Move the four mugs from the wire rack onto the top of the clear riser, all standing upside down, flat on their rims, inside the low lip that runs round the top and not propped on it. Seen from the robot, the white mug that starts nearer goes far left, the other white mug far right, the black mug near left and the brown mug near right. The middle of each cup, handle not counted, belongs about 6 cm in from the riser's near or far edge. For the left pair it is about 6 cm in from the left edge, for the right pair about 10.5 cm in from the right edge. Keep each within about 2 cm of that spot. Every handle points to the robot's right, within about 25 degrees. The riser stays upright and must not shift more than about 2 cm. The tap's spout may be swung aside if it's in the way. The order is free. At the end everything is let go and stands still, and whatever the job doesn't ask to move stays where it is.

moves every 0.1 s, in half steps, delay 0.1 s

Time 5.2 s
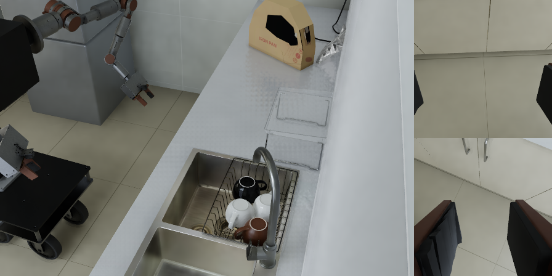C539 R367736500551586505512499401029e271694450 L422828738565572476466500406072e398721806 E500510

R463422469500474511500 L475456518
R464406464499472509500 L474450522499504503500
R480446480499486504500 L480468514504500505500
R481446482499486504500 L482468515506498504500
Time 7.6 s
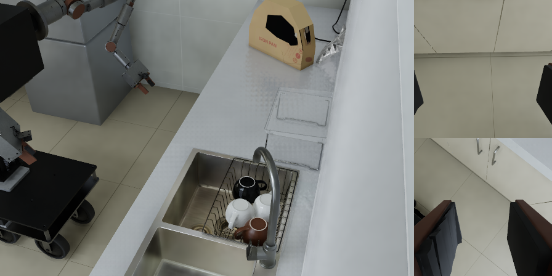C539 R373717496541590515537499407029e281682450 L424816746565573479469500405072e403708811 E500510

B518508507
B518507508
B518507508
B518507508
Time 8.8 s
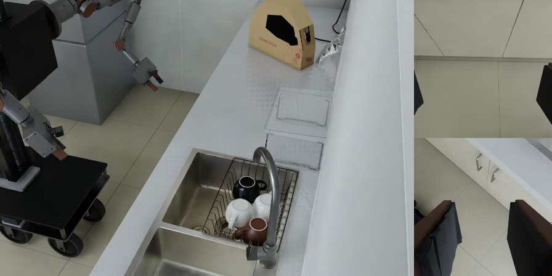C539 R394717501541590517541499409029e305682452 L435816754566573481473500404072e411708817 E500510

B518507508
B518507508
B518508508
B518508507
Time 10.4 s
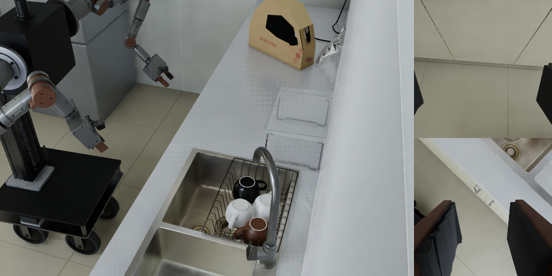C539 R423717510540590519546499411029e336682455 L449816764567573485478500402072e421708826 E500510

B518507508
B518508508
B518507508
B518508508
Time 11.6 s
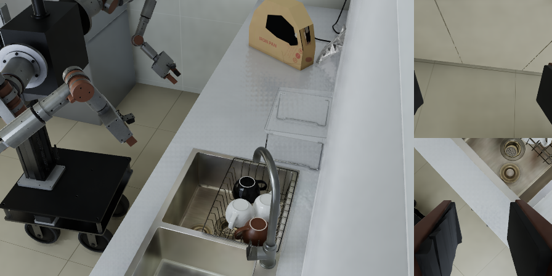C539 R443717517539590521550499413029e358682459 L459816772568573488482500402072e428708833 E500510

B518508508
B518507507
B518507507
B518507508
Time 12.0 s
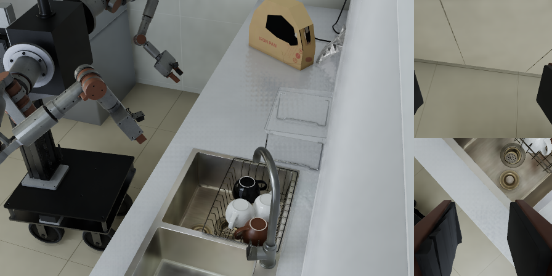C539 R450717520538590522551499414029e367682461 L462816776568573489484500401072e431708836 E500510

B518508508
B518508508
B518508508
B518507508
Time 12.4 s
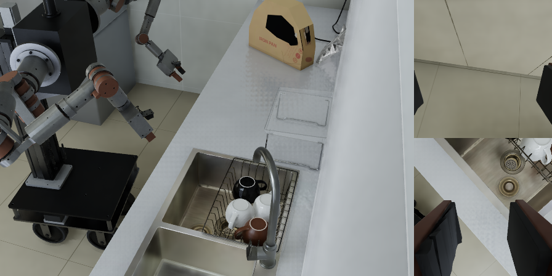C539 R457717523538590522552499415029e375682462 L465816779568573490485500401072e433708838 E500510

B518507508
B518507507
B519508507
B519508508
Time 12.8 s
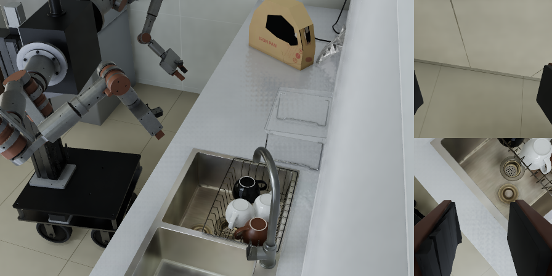C539 R464717526538590523553499415029e382682464 L468816782568573491487500401072e435708841 E500510

B519508508
B518508508
B518507508
B518507508
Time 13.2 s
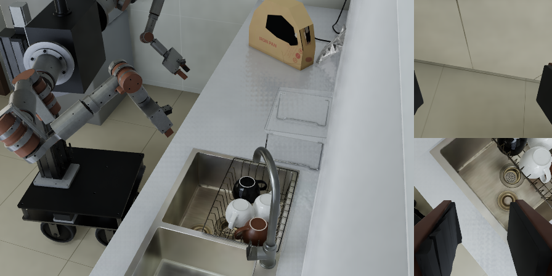C539 R471717529537590523555499416029e390682466 L472816785568573492488500401072e438708843 E500510

B518507508
B518507508
B518508507
B518508507
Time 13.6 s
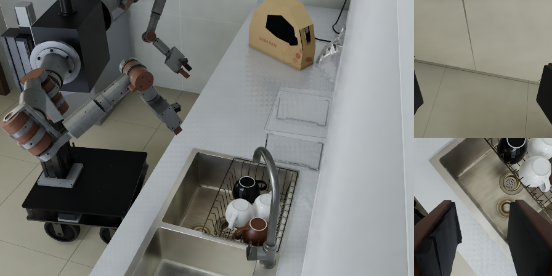C539 R477717532537590524556499417029e397682468 L474816788568573493489500401072e440708846 E500510

B519508508
B519507508
B519507508
B518507508
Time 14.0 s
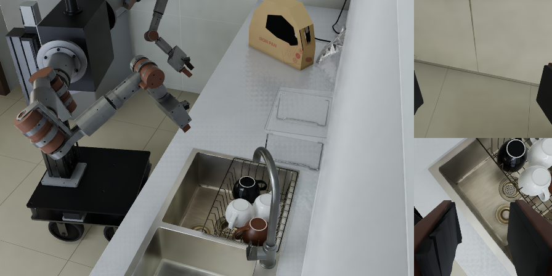C539 R484717535537590524557499418029e405682470 L478816791568573494491500400072e442708849 E500510

B518507508
B518508508
B518508508
B518508508
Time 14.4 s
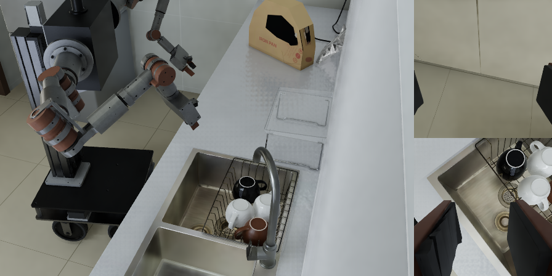C539 R490717538536590525558499419029e412682472 L480816794568573495492500400072e444708851 E500510

B518507508
B518507508
B518507507
B519507507
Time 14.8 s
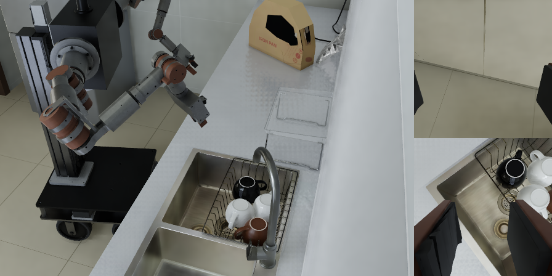C539 R497717542536590525559499420029e420682475 L483816797569573496494500400072e446708854 E500510

B519508508
B519508508
B518508508
B518507508
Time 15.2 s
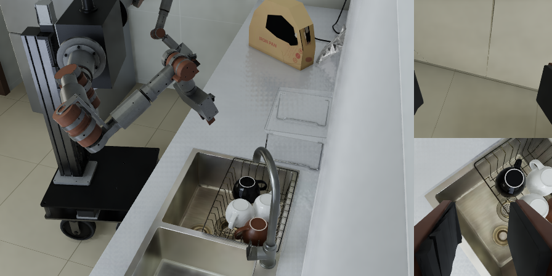C539 R504717545536590526560499420029e427682477 L486816801569573497495500400072e448708857 E500510

B518507508
B518507507
B518507507
B518507508
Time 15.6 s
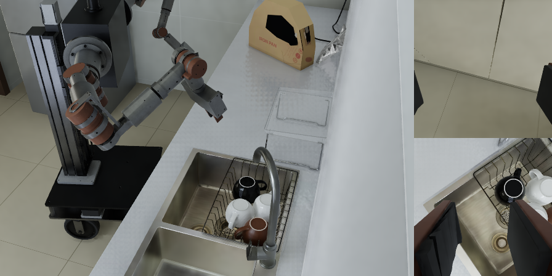C539 R510717549535590526562499421029e435682479 L489816804569573498496500400072e450708860 E500510

B518507508
B519507508
B519508508
B519508508
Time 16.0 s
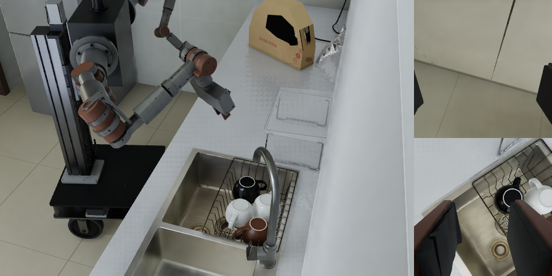C539 R516717552535590527563499422029e442682482 L492816807569573499498500400072e452708862 E500510

B518508508
B518507507
B518507508
B518507508
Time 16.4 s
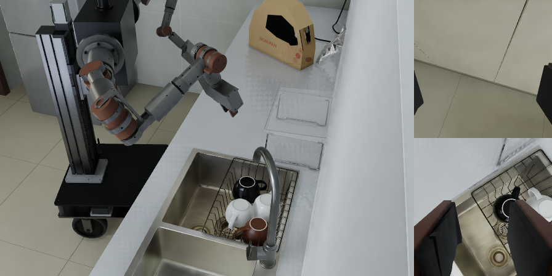C539 R522717556535590527564499423029e449682485 L494816811569573500499500400072e454708865 E500510

B518507508
B519507508
B519507507
B519508507
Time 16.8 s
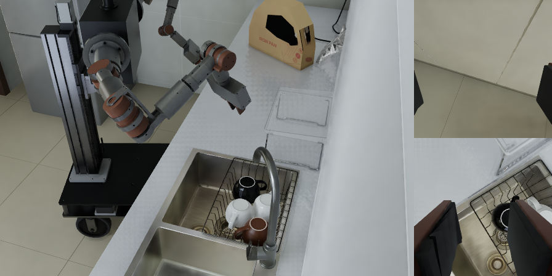C539 R529717560534590528565499424029e457682488 L497816814569573501501500400072e456708868 E500510

B518508508
B518508508
B518507508
B518507508
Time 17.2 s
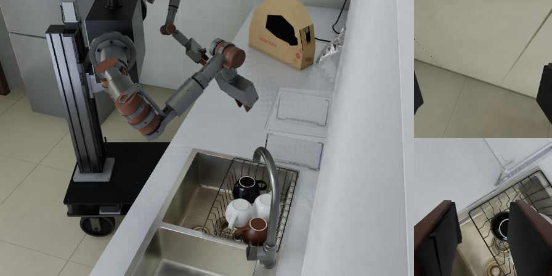C539 R534717564534590528566499425029e463682490 L499816817569573501502500400072e458708871 E500510

B518507508
B518507508
B518507507
B514505506
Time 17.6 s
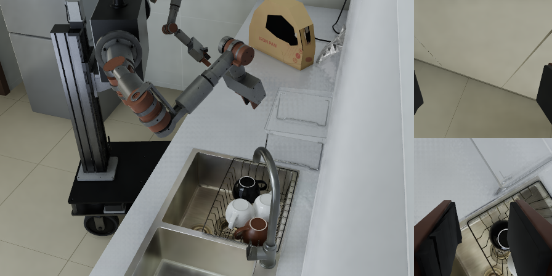C539 R540717568533590529567499426029e470682493 L502816821569573502503500400072e459708873 E500510

B509504504
B505502502
hold
hold
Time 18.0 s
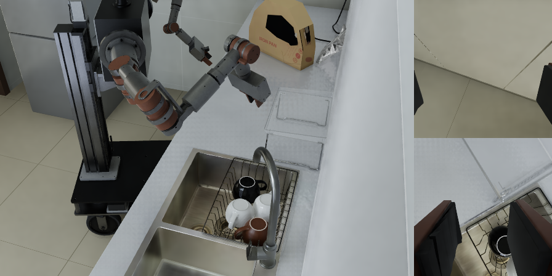C539 R544717570533590529567499426029e474682495 L503816823569573503504500400072e460708875 E498512

hold
hold
E256652
E256652
E301607
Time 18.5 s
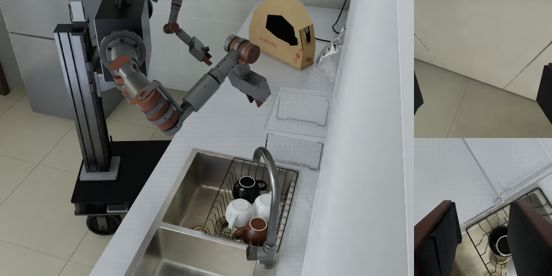C539 R544717570533590529567499426029e474682495 L503816823569573503504500400072e460708875 E481524

E372536
E443505
E487501
hold
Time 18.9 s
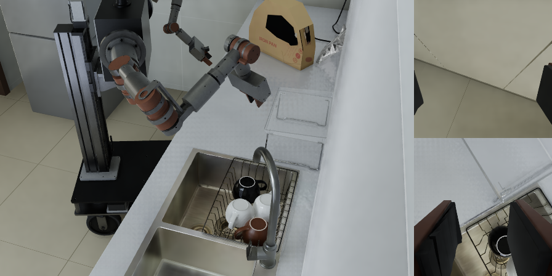C539 R544717570533590529567499426029e474682495 L503816823569573503504500400072e460708875 E452540

hold
R500504494501498501500e497502497
R500522480500496503500e486508492
R501544462497492503500e473514485
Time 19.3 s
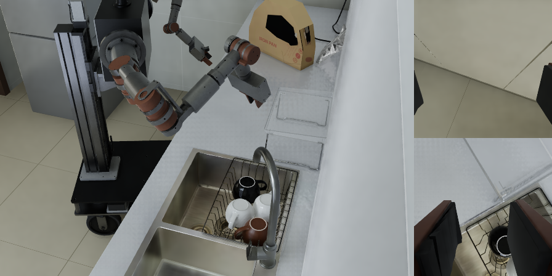C539 R543719568532590530569499427029e472684494 L503816823569573503504500400072e460708875 E451540

R497562445496490504500e460518478
R491576428497488506500e449522476
R484586418497486506500e439524474
R475594410496488504500e432522476
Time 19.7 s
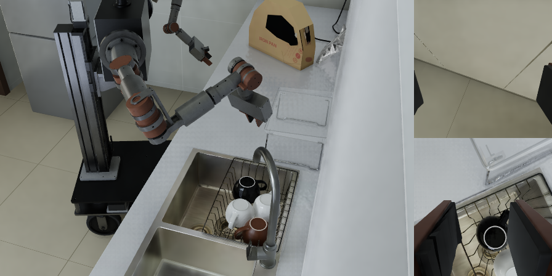C539 R542735554526592530576499436029e462688489 L503816823569573503504500400072e460708875 E451540

R467596407496488504500e429518479
R458592410496488504500e433514483
R454582418496490504500e437510487
R455568429496492504500e446506490
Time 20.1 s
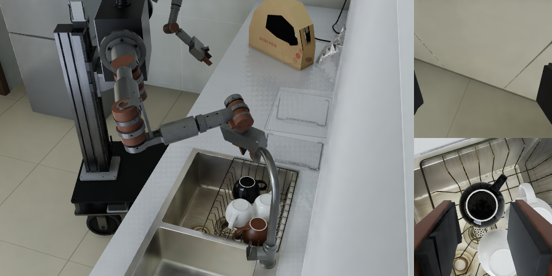C539 R534755535521593529583499444029e449691486 L503816823569573503504500400072e460708875 E451540

R465550447497494503500e459502494
R480528469e477500498
R490510487e490500499
hold
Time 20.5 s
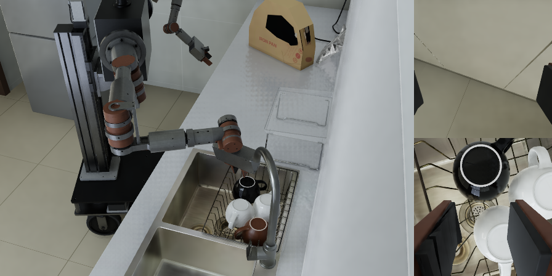C539 R530762528519594529584499446029e442692485 L503816823569573503504500400072e460708875 E451540

hold
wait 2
R500504489e497498500
R498520456e490498499
R491536422e480500498
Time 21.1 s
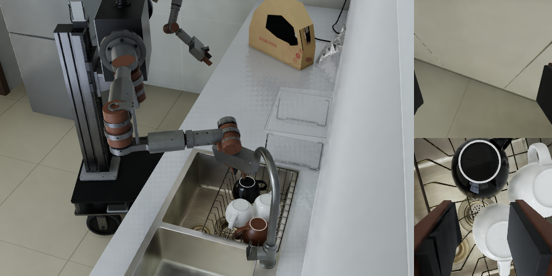C539 R530763524520594529585499447029e441692484 L503816823569573503504500400072e460708875 E451540

R484542404e477500498
R481538410e479498499
R485526438e487498499
R492510473e494500500
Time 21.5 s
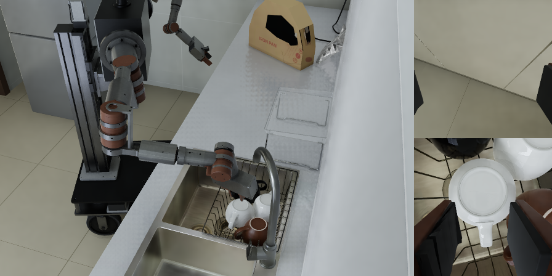C539 R526771506519594529584499446029e437692484 L503816823569573503504500400072e460708875 E451540

R497502497
hold
hold
hold
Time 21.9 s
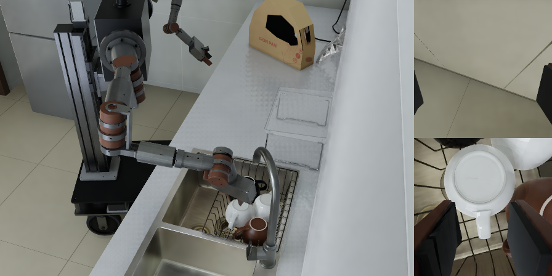C539 R526772505519594529584499446029e436692484 L503816823569573503504500400072e460708875 E451540

R498510496499498501500
R496520493494496503500
R491522492494496503500
R491522492497496503500
R494524492496496504500
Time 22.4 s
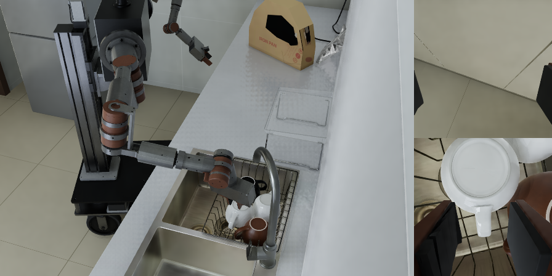C539 R525777503517595526586499449029e438691484 L503816823569573503504500400072e460708875 E451540

R494524492494496503500
R491524492494496503500
R491524492496496504500
R493524493497496503500
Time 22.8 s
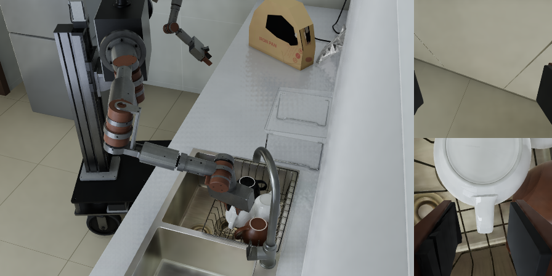C539 R523782502514596523587499451029e440691484 L503816823569573503504500400072e460708875 E451540

R494524492496498502500
R494524492496498502500
R494522494
R496522496
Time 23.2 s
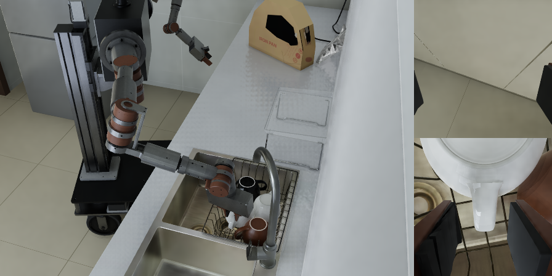C539 R522787500513597521588499453029e441690485 L503816823569573503504500400072e460708875 E451540

R496522496
R496522496
R496524496
R496520496
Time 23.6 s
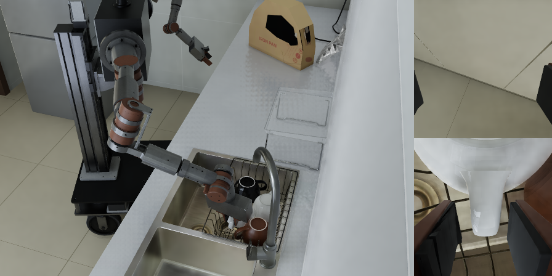C539 R522792499513597521588499453029e443689485 L503816823569573503504500400072e460708875 E451540

R497514497
R499510499
R497508500
R497502500499498501471
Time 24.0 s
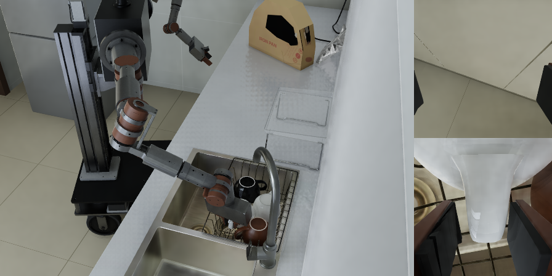C539 R522795499512597521588499453029e444689485 L503816823569573503504500400072e460708875 E451540

R500500500499500501471
R500500500500500500483
R500498500500500500483
R500498500500500500483
R500470500
R500440500
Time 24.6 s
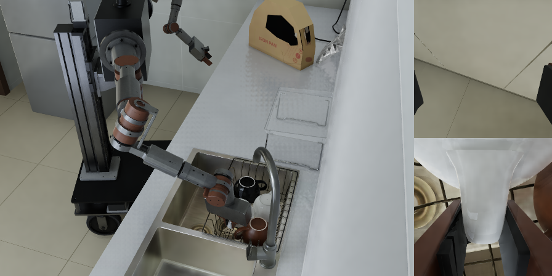C539 R521794498511597520588500453018e444689485 L503816823569573503504500400072e460708875 E451540

R501428499
R503426500
R496424507
R489424512500504497490
